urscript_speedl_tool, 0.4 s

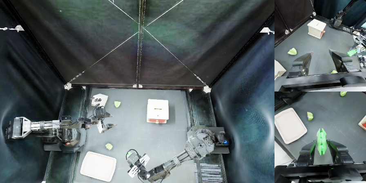R -6 1130 82, -46 73 51, 73 -2 69, 32. L -132 1047 306, 86 46 23, 35 -21 -91, 61. Camera 1232, 2 89 45, 100 -2 0

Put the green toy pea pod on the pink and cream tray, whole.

speedl(in_tool([0.031, -0.208, 0.104, 0.40, -0.07, -0.42]), a=5) # right
rq_move(148) # right
speedl(in_tool([0.000, 0.000, 0.000, 0.00, 0.00, 0.00]), a=5) # left
rq_move(0) # left
